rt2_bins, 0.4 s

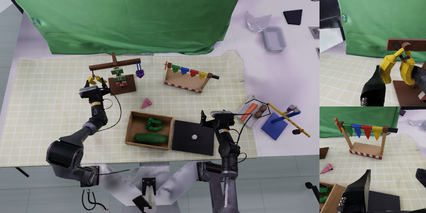R 257 -311 194, 82 0 -57, 0 -100 -1, 98. L 441 260 159, 97 17 -19, 18 -98 1, 63. Camera 22 1 1045, 30 -7 -95, -4 -100 6

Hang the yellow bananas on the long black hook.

0 128 128 128 128 128 128 0 127 129 126 128 127 127 117
